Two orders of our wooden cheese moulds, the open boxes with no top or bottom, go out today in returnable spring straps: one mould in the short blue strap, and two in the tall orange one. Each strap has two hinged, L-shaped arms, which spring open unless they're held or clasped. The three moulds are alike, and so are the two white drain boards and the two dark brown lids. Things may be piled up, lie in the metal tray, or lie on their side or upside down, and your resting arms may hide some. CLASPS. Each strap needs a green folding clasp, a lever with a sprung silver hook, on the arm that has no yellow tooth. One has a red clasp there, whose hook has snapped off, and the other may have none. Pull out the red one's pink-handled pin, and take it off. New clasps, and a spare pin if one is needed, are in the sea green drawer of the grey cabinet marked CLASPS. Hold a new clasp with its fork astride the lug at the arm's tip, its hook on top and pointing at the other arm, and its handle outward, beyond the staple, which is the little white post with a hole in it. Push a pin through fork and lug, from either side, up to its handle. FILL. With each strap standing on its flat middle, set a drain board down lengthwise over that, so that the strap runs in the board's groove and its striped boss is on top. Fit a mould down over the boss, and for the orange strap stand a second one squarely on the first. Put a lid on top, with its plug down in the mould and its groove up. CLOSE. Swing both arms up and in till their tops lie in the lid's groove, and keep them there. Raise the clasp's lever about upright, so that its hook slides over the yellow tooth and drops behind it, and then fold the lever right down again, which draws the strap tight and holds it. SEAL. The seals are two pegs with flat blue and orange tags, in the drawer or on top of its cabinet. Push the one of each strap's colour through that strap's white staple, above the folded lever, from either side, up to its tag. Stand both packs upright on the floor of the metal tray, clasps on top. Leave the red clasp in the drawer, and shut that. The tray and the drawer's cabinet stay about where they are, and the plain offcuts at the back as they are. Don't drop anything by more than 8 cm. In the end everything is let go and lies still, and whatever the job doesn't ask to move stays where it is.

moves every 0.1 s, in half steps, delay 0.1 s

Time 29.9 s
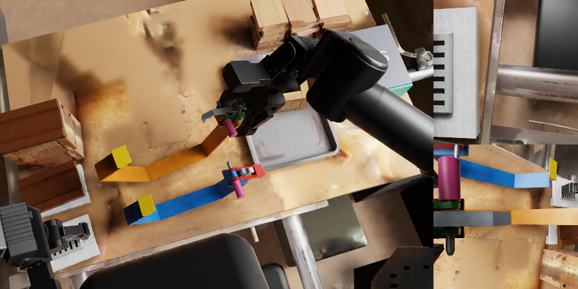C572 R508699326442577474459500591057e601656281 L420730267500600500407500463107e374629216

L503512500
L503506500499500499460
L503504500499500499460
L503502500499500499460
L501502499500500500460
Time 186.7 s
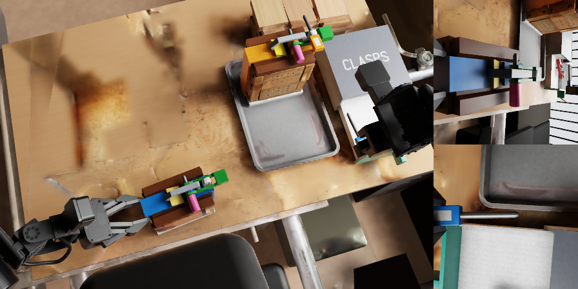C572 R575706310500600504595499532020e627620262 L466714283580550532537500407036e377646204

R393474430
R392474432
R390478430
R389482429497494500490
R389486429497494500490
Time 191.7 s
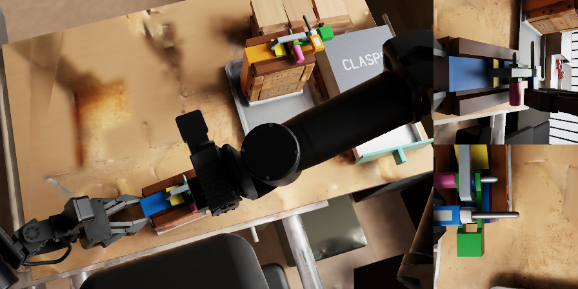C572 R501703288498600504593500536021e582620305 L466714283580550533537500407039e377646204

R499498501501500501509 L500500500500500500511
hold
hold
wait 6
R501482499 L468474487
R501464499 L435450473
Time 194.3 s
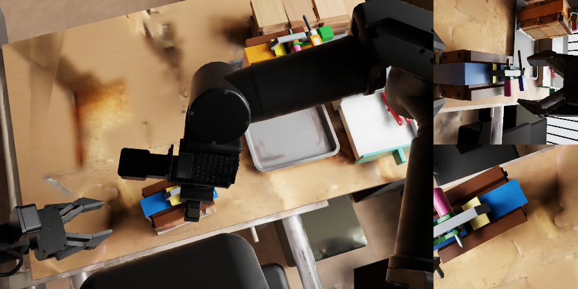C572 R489699291486599499493500600091e565616309 L451700277580550532537500407050e373630193

R467512500500448506514
R469514499500456506509
R474516493499462504500e485486502
R485524492499478501500e487474502
R496528502503490500500
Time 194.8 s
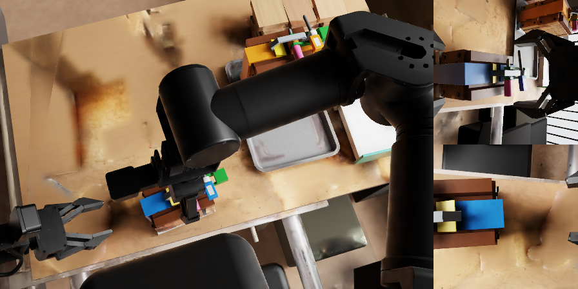C572 R483703291483598494463499593103e561620309 L451700277580550532537500407050e373630193

R497518500
R500506497
hold
hold
R496520496
R493536493499502499500
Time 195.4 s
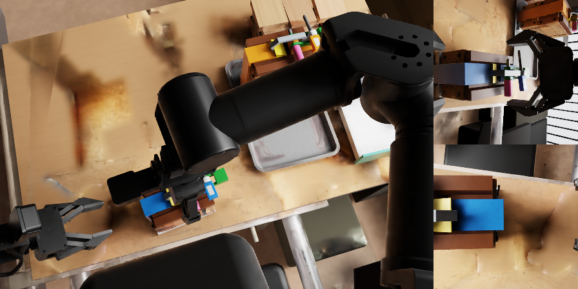C572 R483708291483598494462499593103e559621309 L451700277580550532537500407050e373630193

R495540490
R495528493
R496522496
R496520499e487500499
R496520499e489498501
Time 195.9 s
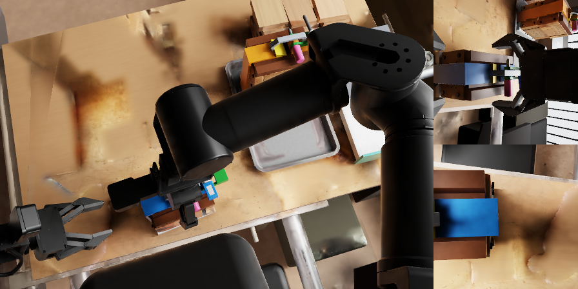C572 R482714289483598493463500593103e557624309 L451700277580550532537500407050e373630193

R499516501
R497514503
R497514500
R499514499
R499508499500500500460
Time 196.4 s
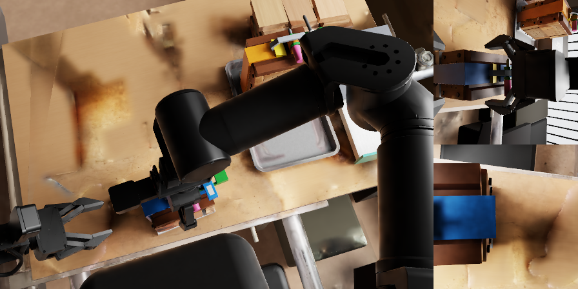C572 R481718289483598494463500593103e556625309 L451700277580550532537500407050e373630193

R499504499500500500460
R497500500500500500460
R499500501501500499460
R499500501501500499460
R499500501500500500460
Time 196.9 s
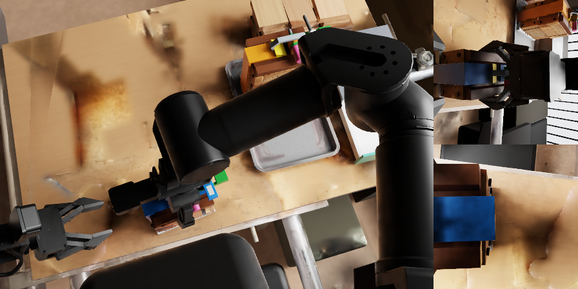C572 R481718289484599494463500593087e556625309 L451700277580550532537500407050e373630193

hold
hold
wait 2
R500488500
R500474500
R505462507
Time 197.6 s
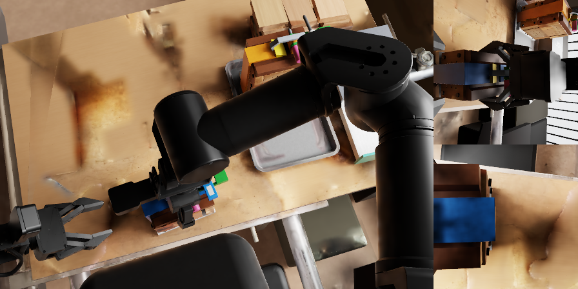C572 R482717288485599493463501593087e557624309 L451700277580550532537500407050e373630193

R505452513
R525462526501502501490
R543474536
R568484551501504501490
R579484556501506501490
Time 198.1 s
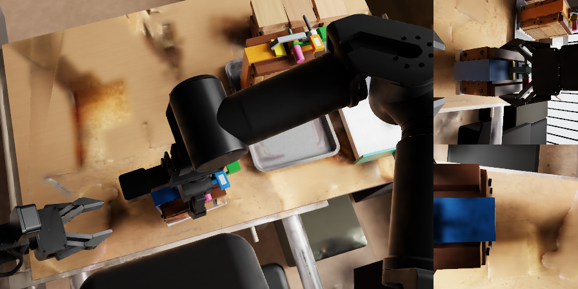C572 R491711295484599493464501593086e567619308 L451700277580550532537500407050e373630193

R588484561501506501490
R585484561501506501490
R588484561503506500490
R588482561501506501490e591488459
R588482561501506501490e591494453
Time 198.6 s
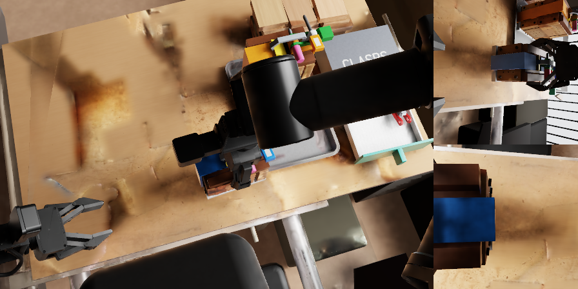C572 R513708310484599494468501595086e589613301 L451700277580550532537500407050e373630193

R588484561501506501490
R586484560501506501490
R588484564504508501490
R582484561504508501490
R575484554501506501490
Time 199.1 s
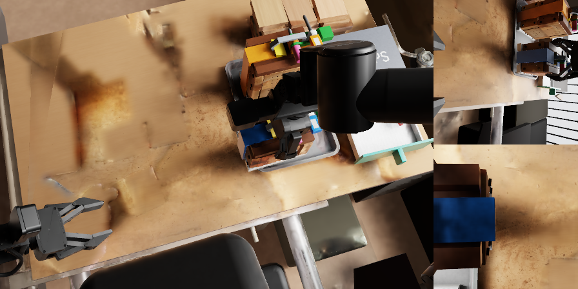C572 R538706325484598495473501596086e607612290 L451700277580550532537500407050e373630193

R555492544
R538498535
R518508519e510516492
R506514511e503516497
R497508503
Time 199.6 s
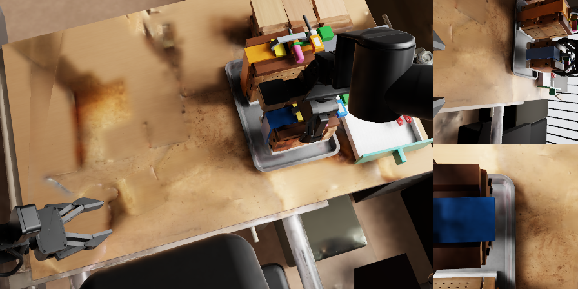C572 R545708330483598495474500597086e612614286 L451700277580550532537500407050e373630193

R497500503
R495494506
R495494506
R495492506
R495492506
R496494504
R497496503
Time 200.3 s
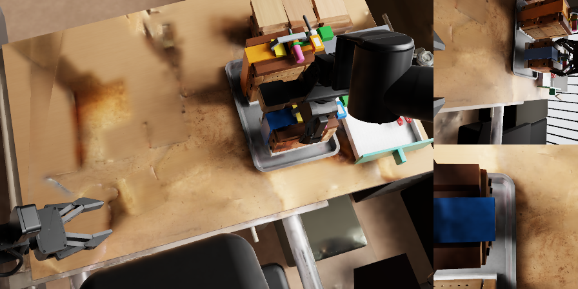C572 R545708330483598495474500597087e612615286 L451700277580550532537500407050e373630193

hold
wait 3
R494516500500502500490
R490528502
R496528499
R500524497
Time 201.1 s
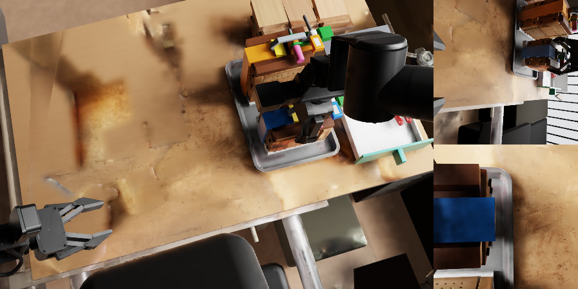C572 R543711331483598496474499597087e610615287 L451700277580550532537500407050e373630193

R500524500
R501522499
R503516497
R503514497
R503518497
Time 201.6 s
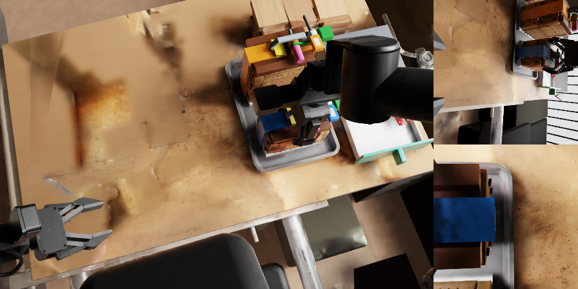C572 R543715331483598496474499597087e609617289 L451700277580550532537500407050e373630193

R503520497
R504518496
R503512497500502500517
R503506497500502500517
R503504497499500499515
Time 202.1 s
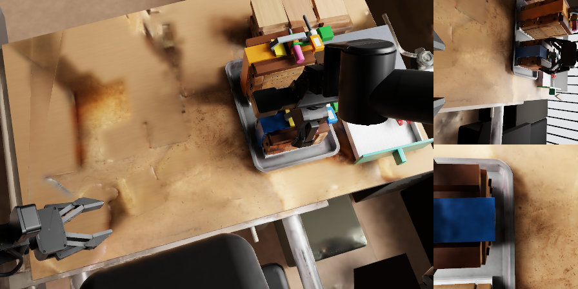C572 R542717332482598497475498597097e608617289 L451700277580550532537500407050e373630193

R507508493497500500506
R507508493
R507508495
R503504497
R503502497
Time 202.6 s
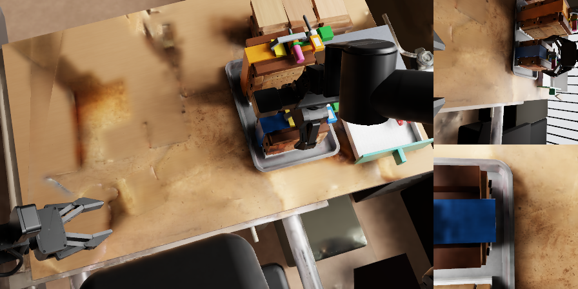C572 R543717331482598496475499597103e609617289 L451700277580550532537500407050e373630193

hold
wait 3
R503482500
R507464501
R509436508
R513420509
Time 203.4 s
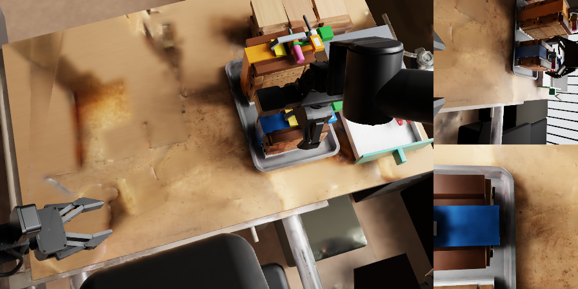C572 R545712330483598495475501597103e612616286 L451700277580550532537500407050e373630193

R519422506504508501500
R526430502506514503500
R540448485506526508491
R554460479509536511491
R571478470508544512492
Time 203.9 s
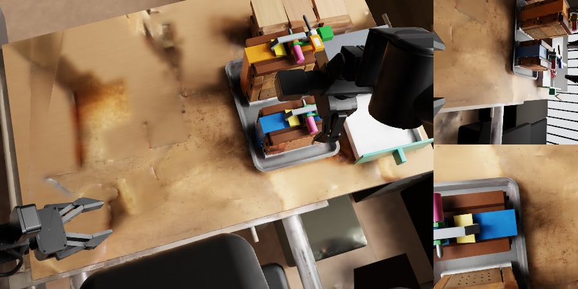C572 R556697327478597504496496600095e622618268 L451700277580550532537500407050e373630193

R581486468509548514500
R588500466509552517480
R588506466509552517480
R589512465508552515480e516520372
R588514466509552514490e507510376
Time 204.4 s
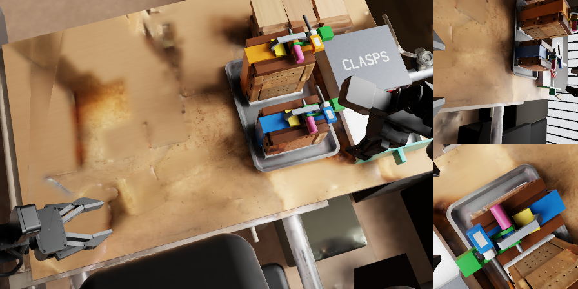C572 R577697319470593524542490590071e630628237 L451700277580550532537500407050e373630193

R589526465506552511495
R578534465506552514500
R566542468508552515500
R562550470508552515500
R552560472508552515500e467540424
